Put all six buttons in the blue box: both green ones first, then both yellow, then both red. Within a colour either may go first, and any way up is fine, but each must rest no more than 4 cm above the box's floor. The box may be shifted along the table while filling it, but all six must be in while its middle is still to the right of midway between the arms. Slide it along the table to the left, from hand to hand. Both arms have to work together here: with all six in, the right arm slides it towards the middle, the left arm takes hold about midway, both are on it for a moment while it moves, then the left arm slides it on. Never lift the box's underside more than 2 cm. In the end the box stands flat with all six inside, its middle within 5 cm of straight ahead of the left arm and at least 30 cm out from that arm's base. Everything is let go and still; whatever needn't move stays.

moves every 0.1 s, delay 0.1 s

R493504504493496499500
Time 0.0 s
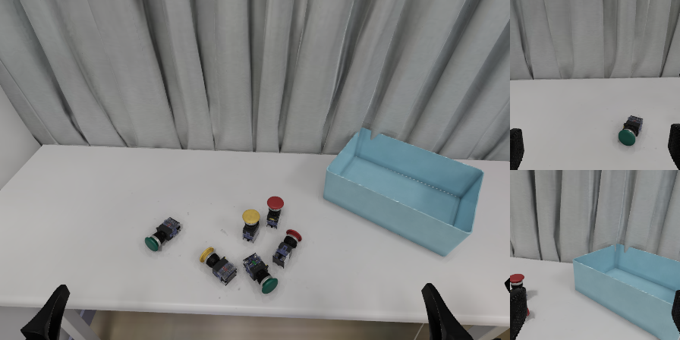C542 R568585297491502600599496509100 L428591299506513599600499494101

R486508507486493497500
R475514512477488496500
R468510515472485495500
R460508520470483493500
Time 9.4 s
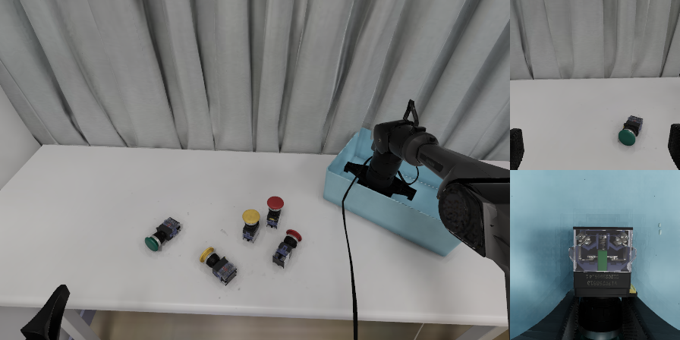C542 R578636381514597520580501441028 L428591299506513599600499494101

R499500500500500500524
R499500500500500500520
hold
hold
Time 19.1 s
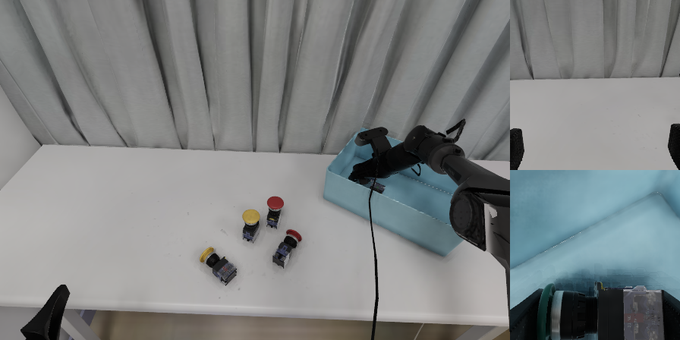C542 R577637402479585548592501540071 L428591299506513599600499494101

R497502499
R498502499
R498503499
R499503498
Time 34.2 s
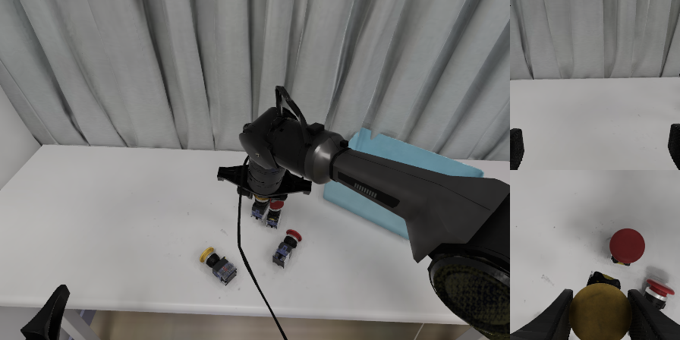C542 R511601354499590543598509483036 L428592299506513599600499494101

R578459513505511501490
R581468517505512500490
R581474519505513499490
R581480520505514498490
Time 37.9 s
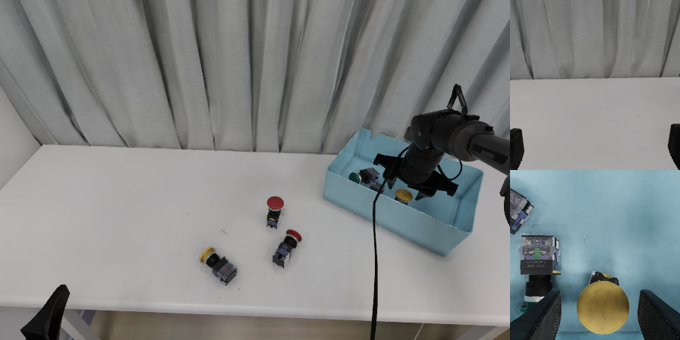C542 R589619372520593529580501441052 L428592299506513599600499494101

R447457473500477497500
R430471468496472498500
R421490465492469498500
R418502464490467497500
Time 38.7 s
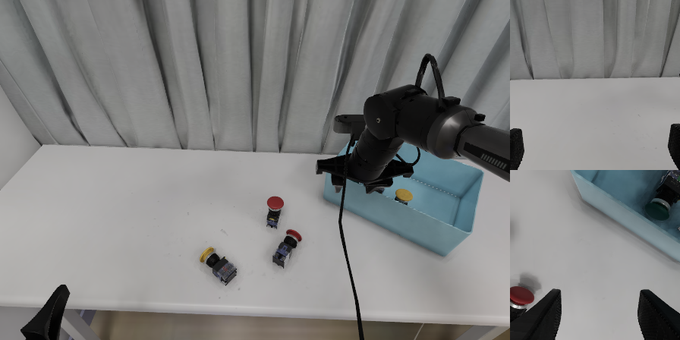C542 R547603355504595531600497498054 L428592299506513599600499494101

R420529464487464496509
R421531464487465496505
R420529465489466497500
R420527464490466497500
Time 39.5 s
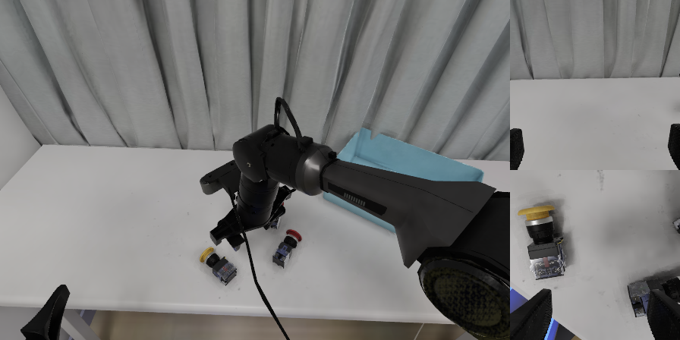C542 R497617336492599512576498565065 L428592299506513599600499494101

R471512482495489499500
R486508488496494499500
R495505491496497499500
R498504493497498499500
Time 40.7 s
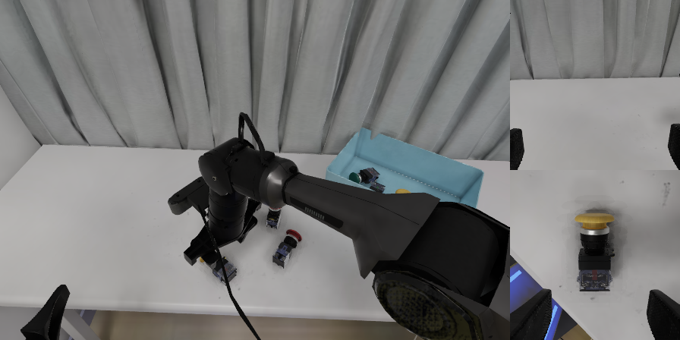C542 R488621331492599506567501574065 L428592299506513599600499494101

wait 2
R498513500501500501500
R496527499
R495541500
R495549501
R497542502
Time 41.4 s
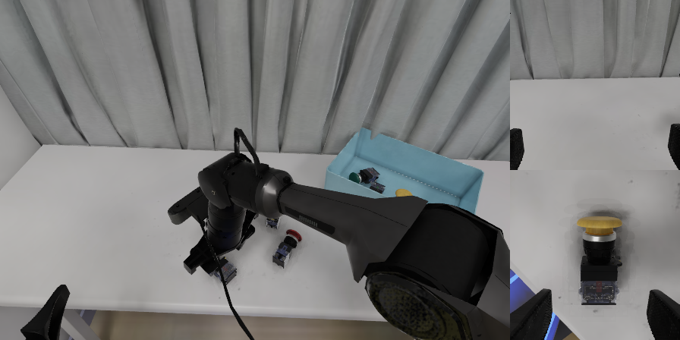C542 R487631330492599507567501575065 L428592299506513599600499494101

R498533503500500500500
R499518502
R499508501
R500503500
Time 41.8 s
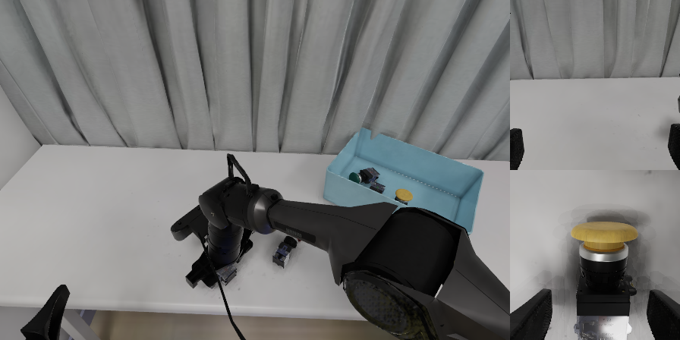C542 R486639330492600506567501575065 L428592299506513599600499494101

hold
hold
R501501500500500500460
R500501500500500500460
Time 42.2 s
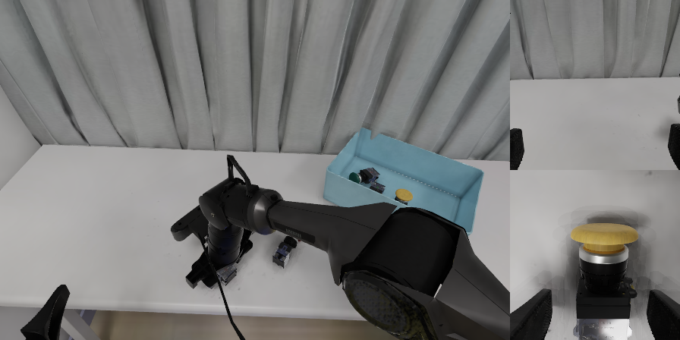C542 R486639331492599506567501575058 L428592299506513599600499494101

R500500500500500500460
R500500500500500500464
R500500500500500500464
R500500500500500500464
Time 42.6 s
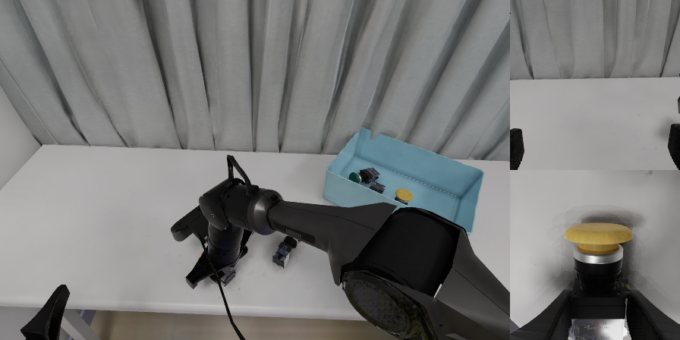C542 R486639331492599506566501575037 L428592299506513599600499494101

R504483501501501501490
R509466501502502502490
R527450509504505505490
R544440519506508506490
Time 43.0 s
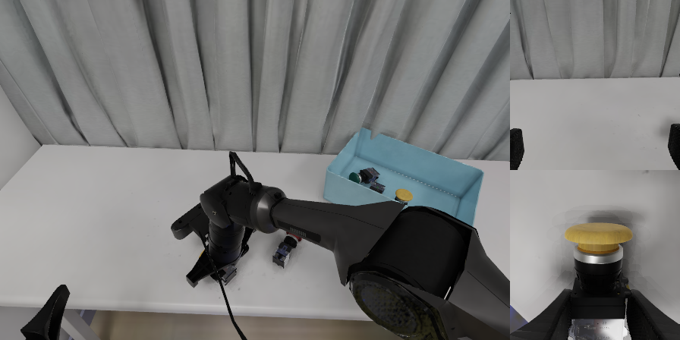C542 R488632330490599508567501574037 L428592299506513599600499494101

R564445531507511506490
R574454537506513504490
R579464540506514503490
R579470541506515503490
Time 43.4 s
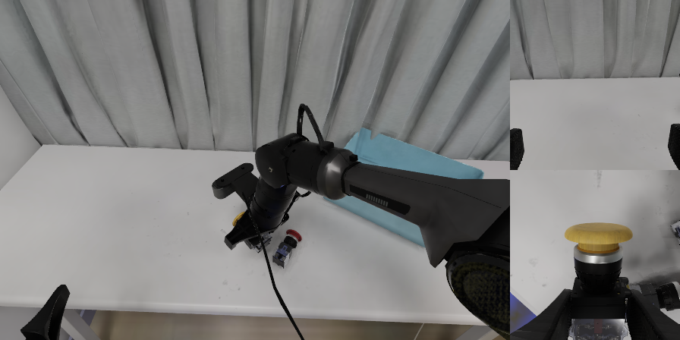C542 R510616340486598516576500565037 L428592299506513599600499494101

R580475541506516503490
R581478542506516503490
R581481543507516503490
R581482544508516503490
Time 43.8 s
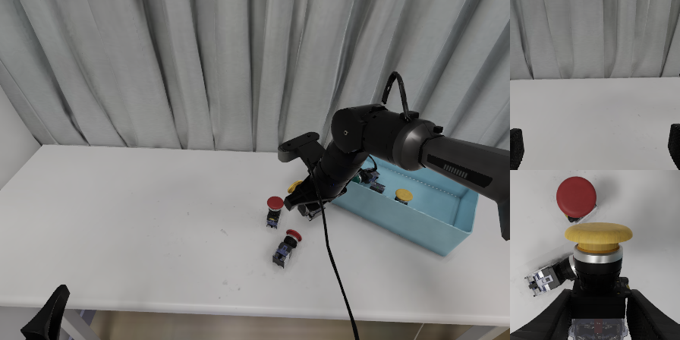C542 R536609352487596523587499550037 L428592299506513599600499494101

R580483546509515502490
R580482549510515502490
R580488552510515502490
R581495552509515502490
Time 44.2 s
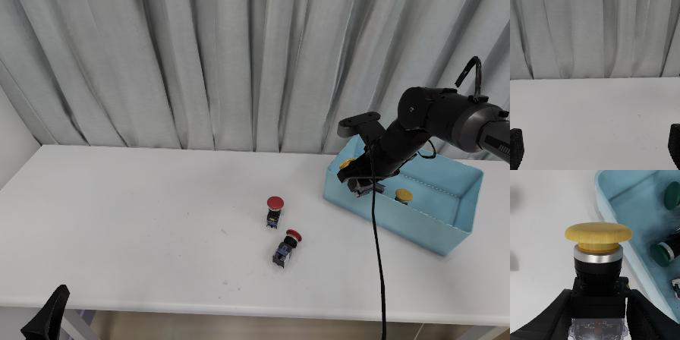C542 R559606363490595531593498537037 L428592299506513599600499494101

R579505552509514502490
R578512552509513502490
R569526551507510502490
R562537551506509502490
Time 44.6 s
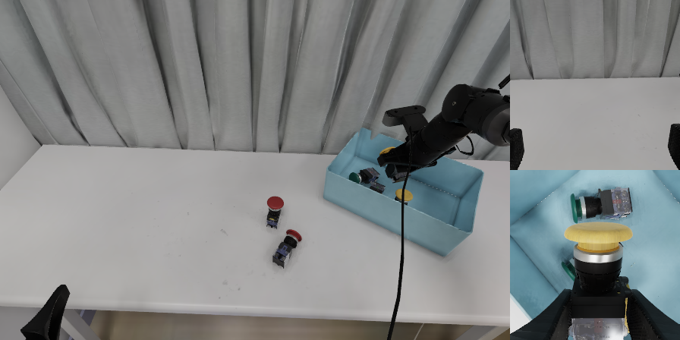C542 R585611378494593537597498522037 L428592299506513599600499494101

R544545543504506502490
R529548535503505503490
R515538526503503503490
R508527522504502502490
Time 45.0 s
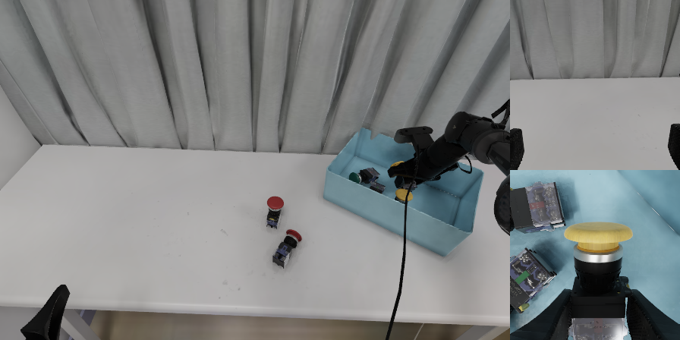C542 R598632387493594534599501516037 L428592299506513599600499494101

R505506518506502501490
R505493514506502500490
R505493509505502500490
R504493508504502500490
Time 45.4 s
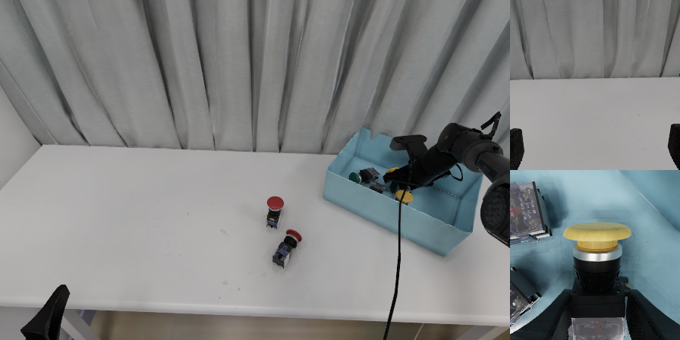C542 R598637390492593535599502516036 L428592299506513599600499494101

R504493508504502500490
R504493507504502500490
R504494506503501500490
R503494505
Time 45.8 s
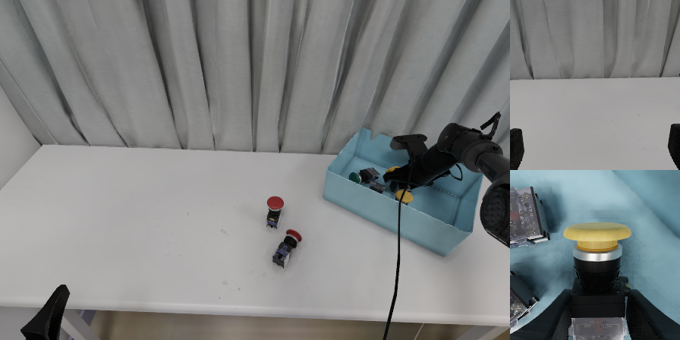C542 R599637391493593537599501516036 L428592299506513599600499494101

R502495503
R502496501
R501496501
R501496501
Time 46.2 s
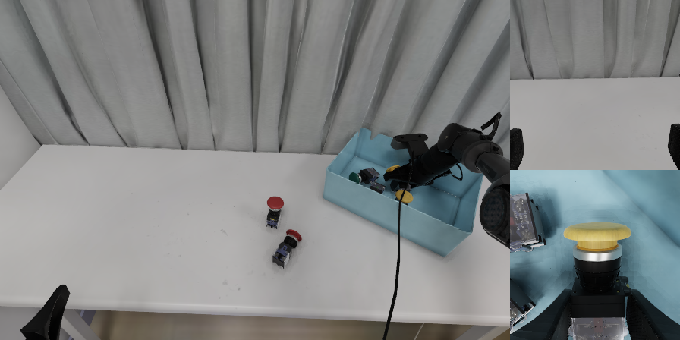C542 R599637392493592537599501515036 L428592299506513599600499494101

R500496501
R499497501
R499498500
R499498500
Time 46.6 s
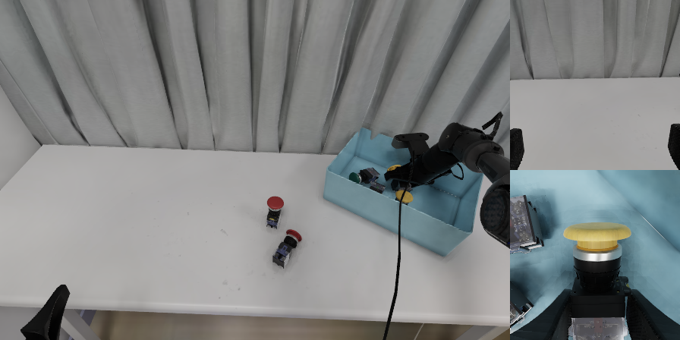C542 R600636392493592538599501515036 L428592299506513599600499494101

hold
hold
R499499499500500500516
R499499500500500500516
R499499500500500500514
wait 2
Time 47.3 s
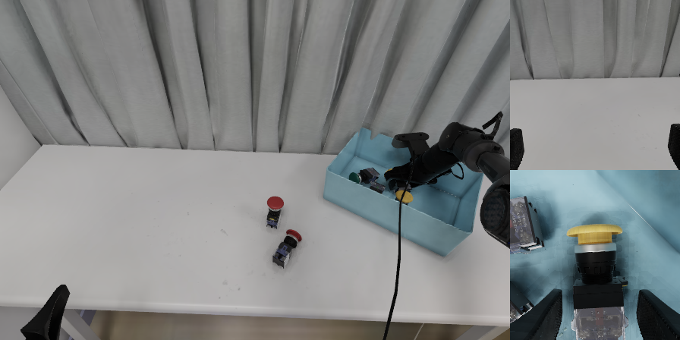C542 R600636392493592538599501515051 L428592299506513599600499494101

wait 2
R499485492500501500500
R499471484
R488454473499505500500
R477445465498507500500
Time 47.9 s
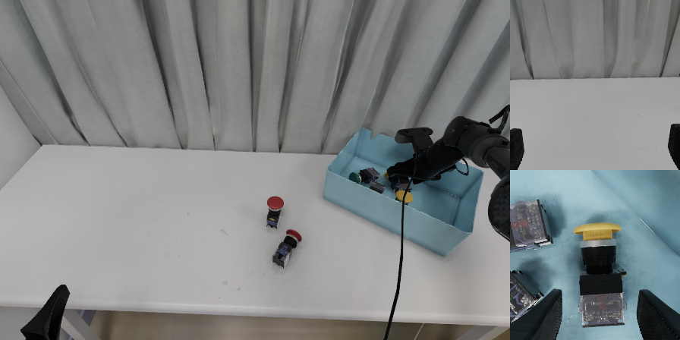C542 R599629390493592539599501514051 L428592299506513599600499494101

R457451461497508500500
R440460461495506500500
R426476464494505500500
R421488466493504500500
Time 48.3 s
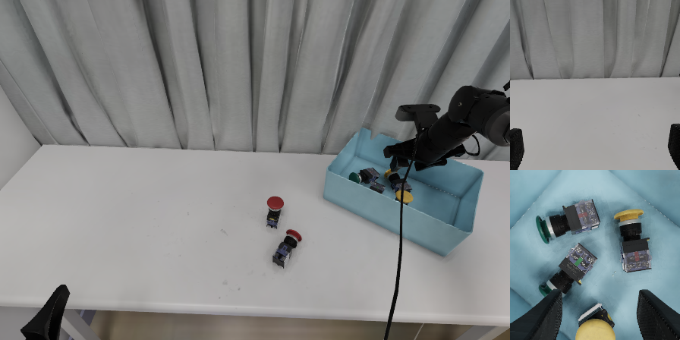C542 R582607378496592539600502504051 L428592299506513599600499494101

R419498469493504500510
R419503472494504499510
R420507474495504498512
R420509476496504498507
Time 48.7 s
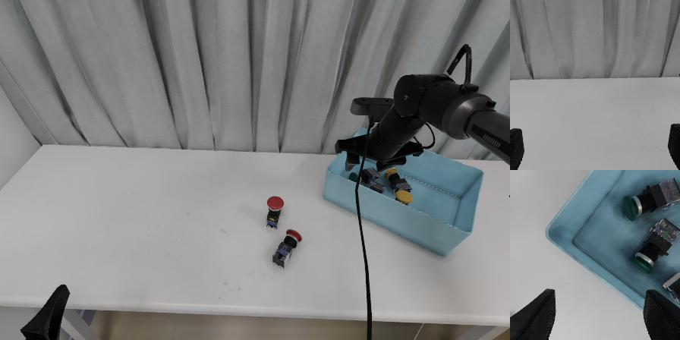C542 R552602370496593536600505500064 L428592299506513599600499494101

R421511477497504497505
R422511479498504497500
R430512484499503497500
R438516488499503497500
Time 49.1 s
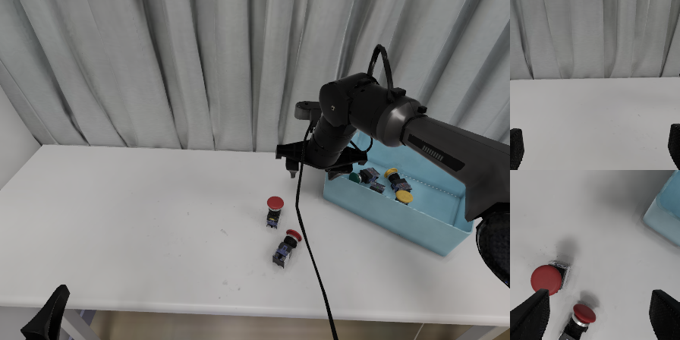C542 R527601363496594535600506497069 L428592299506513599600499494101

R459527495499503495500
R478534502498503493500
R494530505498502493500
R503522506499501493500
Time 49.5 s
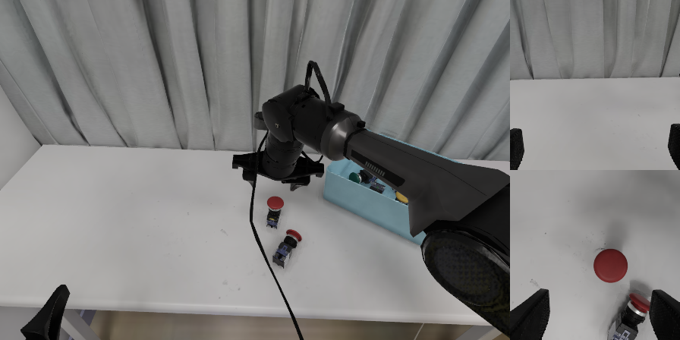C542 R511606359496594534600506493069 L428592299506513599600499494101

R506513505500500494500
R507510505501499494500
R507510504501499494500
R507510504500499494500
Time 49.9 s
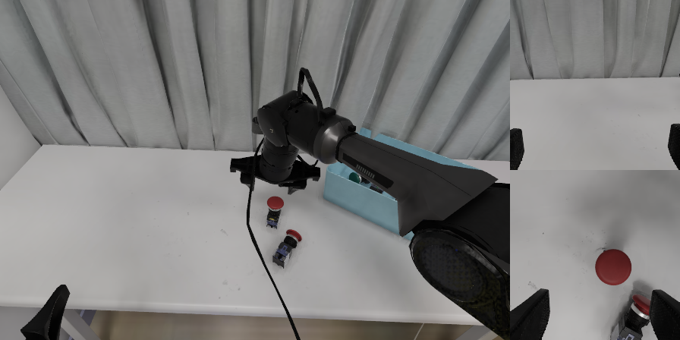C542 R511608360498594534600505492069 L428592299506513599600499494101

R505510503500499495500
R503508502500500497500
R502504501
hold
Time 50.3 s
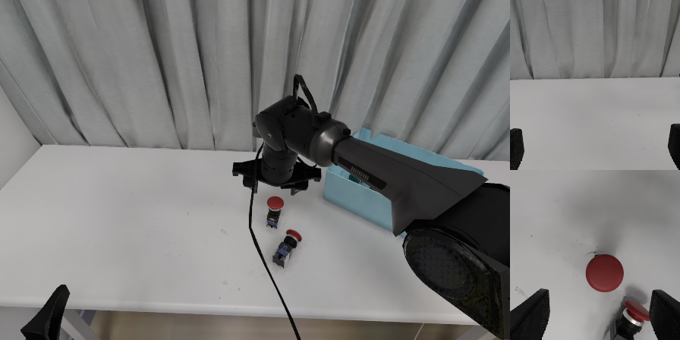C542 R513610361501594534600501493069 L428592299506513599600499494101

hold
hold
R502513504
R504525508502499500500
R504537511
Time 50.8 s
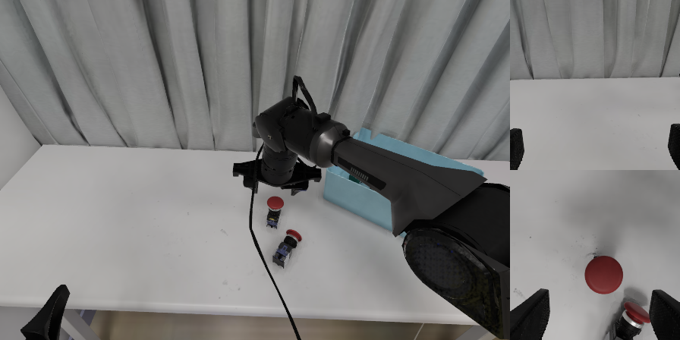C542 R513612362501594535600501493069 L428592299506513599600499494101

R504544513500500500500
R504537512
R504529510
R504515507
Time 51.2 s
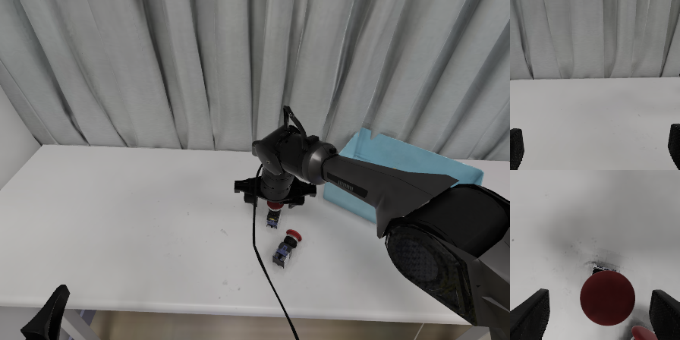C542 R513625364502594534600500494069 L428592299506513599600499494101

R503505505
R504500503
R504499503
R504499503
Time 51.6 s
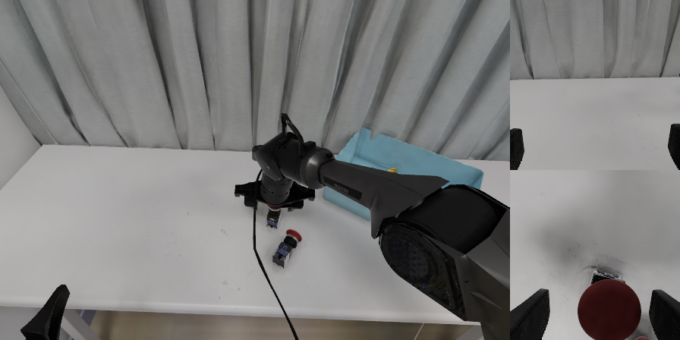C542 R513627365502594534600500494069 L428592299506513599600499494101

R504499502
R503499502
R502499501
hold
hold
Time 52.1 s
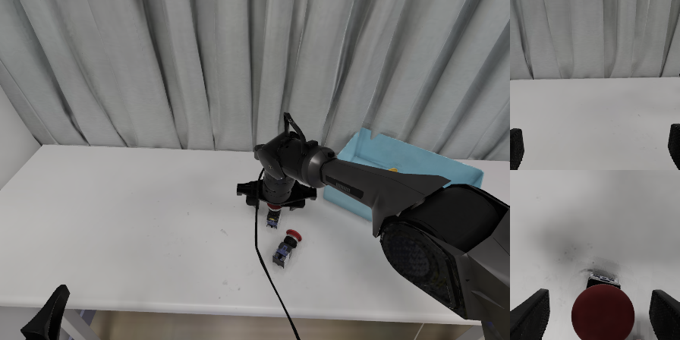C542 R514627365502594535600501493069 L428592299506513599600499494101

hold
hold
R499499500499500499460
R499499500499500499460
R500499500500500500460
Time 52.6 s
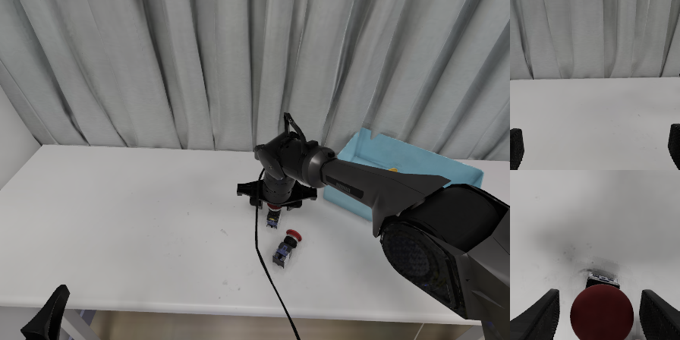C542 R514627365502594534600501493045 L428592299506513599600499494101

R499500500500500500464
R499500500500500500465
R499500500500500500465
R500485500501500500490
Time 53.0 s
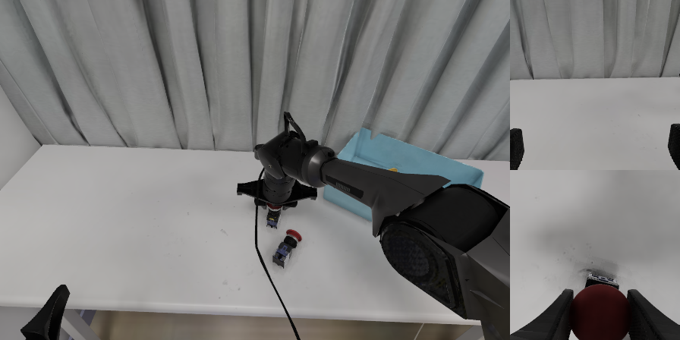C542 R514627365502594534600500493036 L428592299506513599600499494101

R502470500502500501490
R512449505506502503490
R521432510510503505490
R538429519511506505490
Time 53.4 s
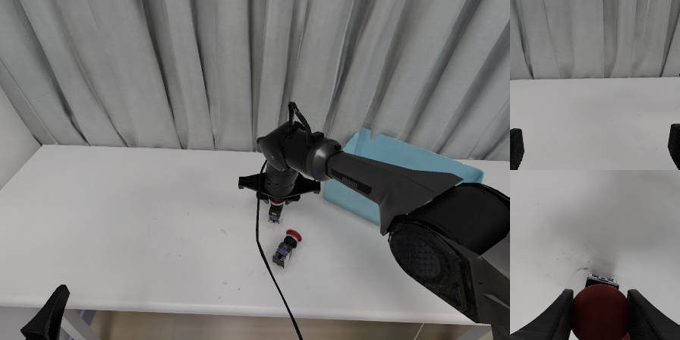C542 R517616366501593538600502491036 L428592299506513599600499494101

R551434525510508504490
R562447529509509502490
R566456531508510501490
R568468532506510501490
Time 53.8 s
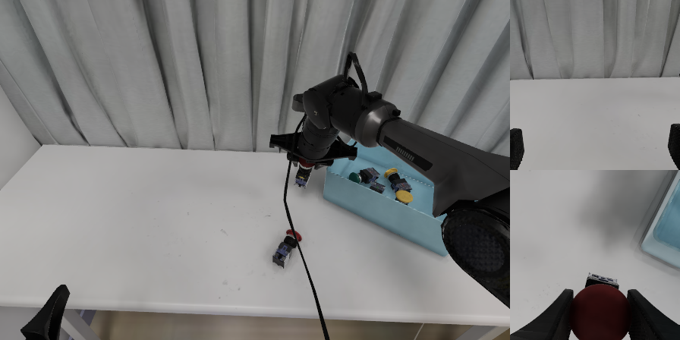C542 R533600374503589545598506482036 L428592299506513599600499494101

R569476533505510500490
R561497531502509500490
R554517529499508499490
R539542523494505499490
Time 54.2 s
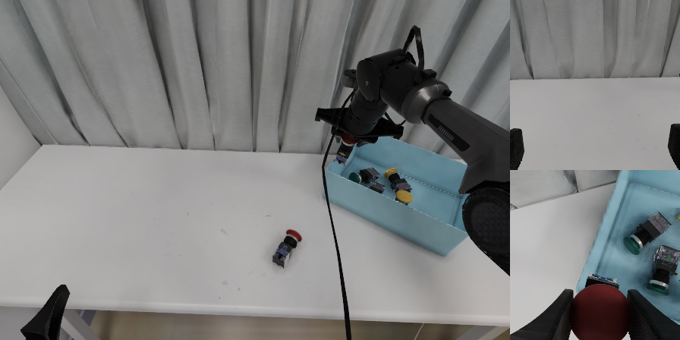C542 R558596385510588547595506469036 L428592299506513599600499494101

R529558519490503499490
R516560513489502500490
R507555509490501501490
R501541505494500501490
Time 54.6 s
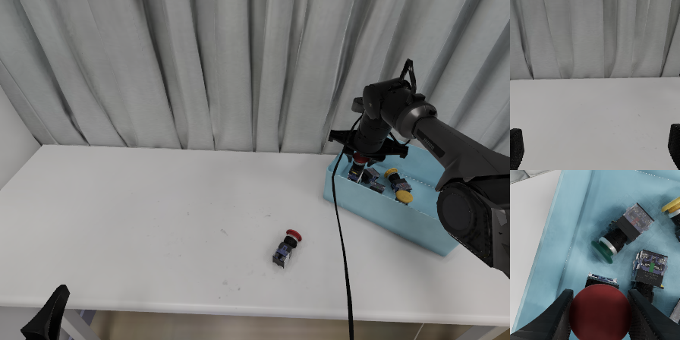C542 R566617388513593534593500464036 L428592299506513599600499494101

R499529504
R499512504
R499502504
R499497503
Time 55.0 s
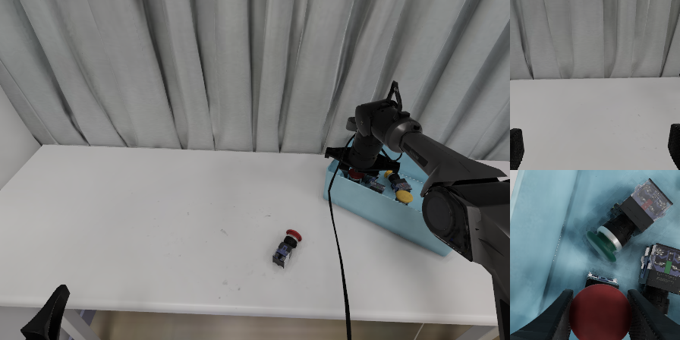C542 R566625388513594531593499465036 L428592299506513599600499494101

R499496502
R499496502
R499496502
R500496502
R500496501
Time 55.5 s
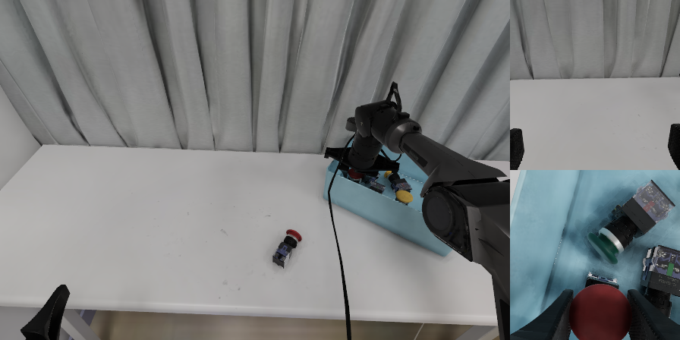C542 R566626389513594532594499465036 L428592299506513599600499494101

R500497501
R499497501
R499497501
R500498500
R500498500
hold
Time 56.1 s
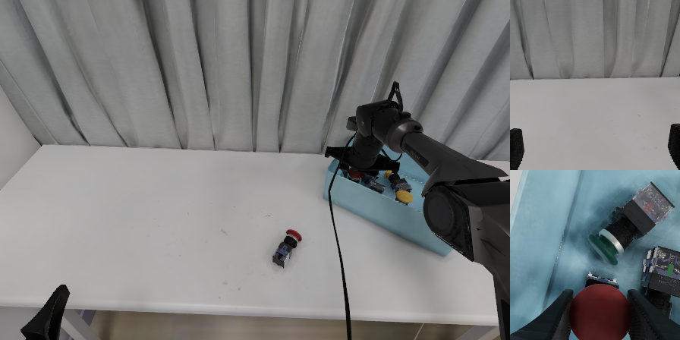C542 R566625389512594532593500464036 L428592299506513599600499494101

hold
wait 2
R500501500499500500518
R500501500499500500518
R500501500499500500516
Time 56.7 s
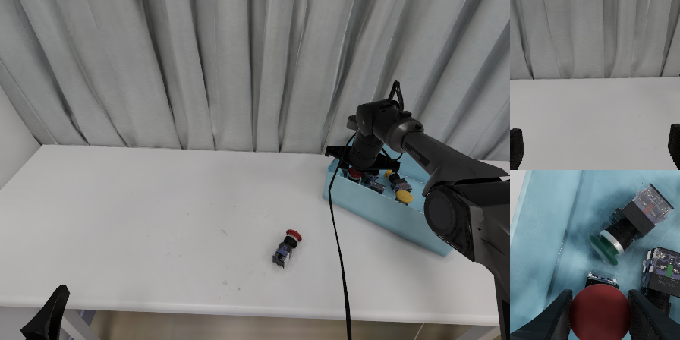C542 R566624389512594533593500465051 L428592299506513599600499494101

hold
hold
R500502499
R500503499
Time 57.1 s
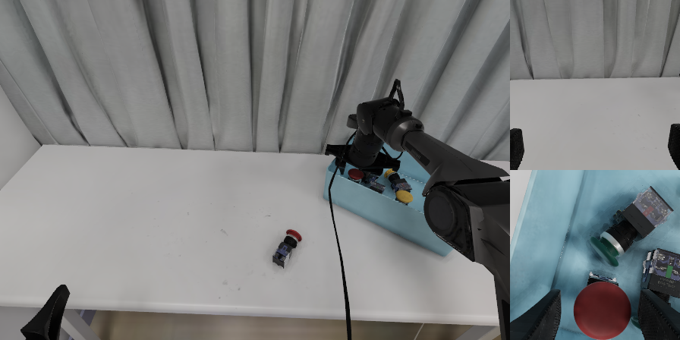C542 R565624389512594533594500465053 L428592299506513599600499494101

R498488493500501500500
R495473487
R485457473502503503500
R475446462503505505500
